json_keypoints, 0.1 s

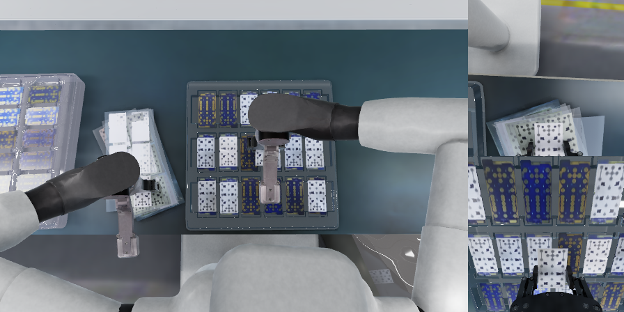R 345 -19 66, 0 0 -100, 0 100 0, 43. L 248 284 28, -1 0 -100, -8 100 0, 49. Camera 131 55 1137, 18 0 -98, 0 -100 0
{"right": {"points": [345.3, -18.8, 186.5, 344.9, -50.0, 66.4, 344.9, 12.8, 66.6]}, "left": {"points": [249.1, 283.9, 148.0, 245.4, 318.8, 28.2, 251.2, 250.0, 27.8]}}

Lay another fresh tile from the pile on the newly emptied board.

{"right": {"points": [346.2, -22.6, 188.9, 345.8, -50.5, 68.9, 346.0, 5.7, 69.0]}, "left": {"points": [249.0, 283.9, 147.8, 245.4, 318.5, 28.0, 251.2, 250.3, 27.7]}}
